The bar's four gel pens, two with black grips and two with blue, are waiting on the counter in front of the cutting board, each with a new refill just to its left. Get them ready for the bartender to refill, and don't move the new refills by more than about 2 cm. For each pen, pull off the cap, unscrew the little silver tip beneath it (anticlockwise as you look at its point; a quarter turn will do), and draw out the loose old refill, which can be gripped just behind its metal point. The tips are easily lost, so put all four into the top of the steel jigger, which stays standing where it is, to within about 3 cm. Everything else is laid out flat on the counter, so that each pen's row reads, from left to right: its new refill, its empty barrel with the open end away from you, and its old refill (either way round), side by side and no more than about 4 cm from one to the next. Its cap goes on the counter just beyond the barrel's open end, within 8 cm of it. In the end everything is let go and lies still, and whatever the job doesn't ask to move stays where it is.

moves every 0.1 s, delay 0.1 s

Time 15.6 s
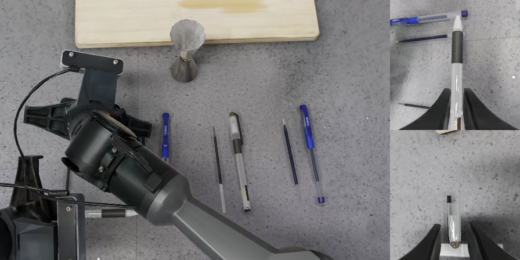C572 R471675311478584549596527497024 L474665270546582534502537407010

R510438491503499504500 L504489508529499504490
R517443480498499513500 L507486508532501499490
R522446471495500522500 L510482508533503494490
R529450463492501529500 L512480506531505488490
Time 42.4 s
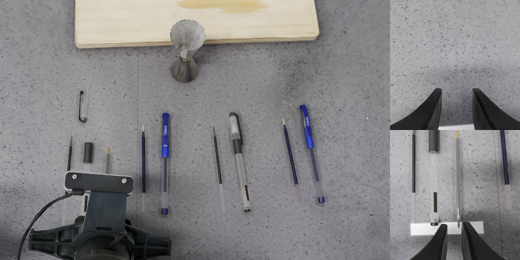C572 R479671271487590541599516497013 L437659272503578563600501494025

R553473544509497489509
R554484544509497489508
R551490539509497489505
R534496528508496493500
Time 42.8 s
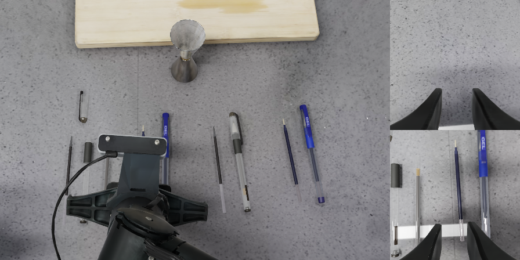C572 R493669281497591541600505496024 L437659272503578563600501494025

R519500520508496497500
R509494514508496499500
R505487513508496500500
R505483513508497500500
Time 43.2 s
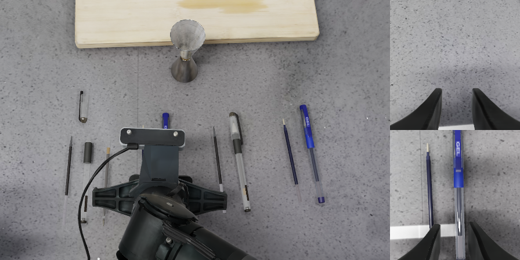C572 R498674284500591540600501498025 L437659272503578563600501494025

R505482513508497500500
R506482513508497499500
R506482513508497499500
R505484511507497500500
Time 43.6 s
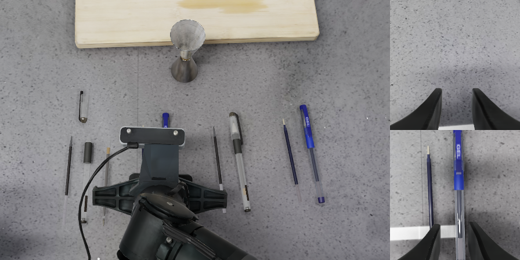C572 R499673284500591542600500498025 L437659272503578563600501494025

R503487507506498500500
R502493504503499500500
R501497502
hold
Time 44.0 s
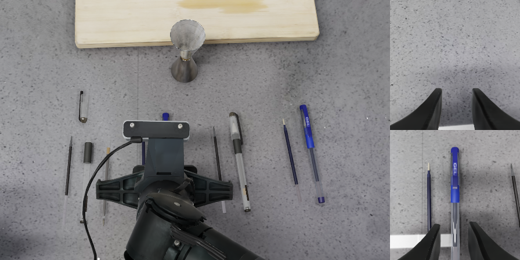C572 R500670287500588547600501500025 L437659272503578563600501494025

hold
R500508501
R500516502
R500519502
R500520502
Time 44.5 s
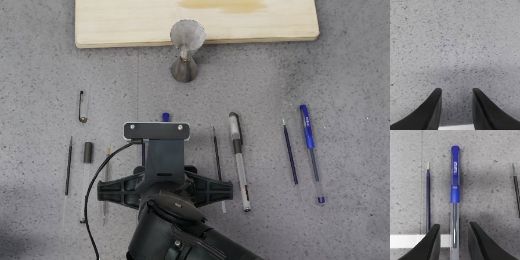C572 R500672287499588547600501501025 L437659272503578563600501494025

R500521501
R500521501
R499516500
R500511500
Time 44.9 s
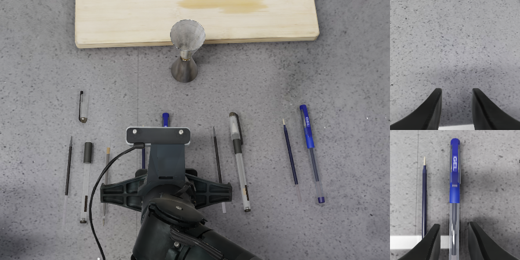C572 R500676287498588548600501501025 L437659272503578563600501494025

R500507500
R500506500
R500506500
R500506500
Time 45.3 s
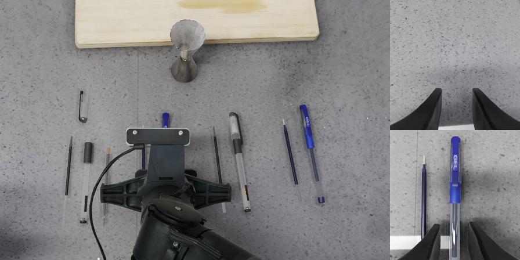C572 R500677287498588548600501501025 L437659272503578563600501494025

R500505500500501499474
R500503500500501500474
R500501500500501500488
R500501499500500500491
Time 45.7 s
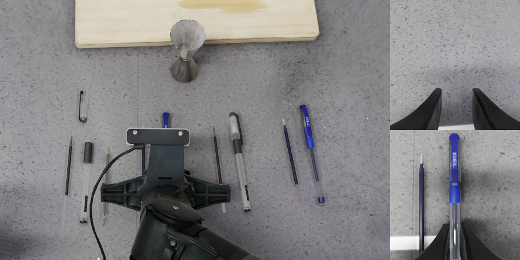C572 R500678288499588547600501500009 L437659272503578563600501494025

R500501499500500500491
R500501499500500500491
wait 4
R500485499 L510499500501507502500
R501469499 L520499500502514504500
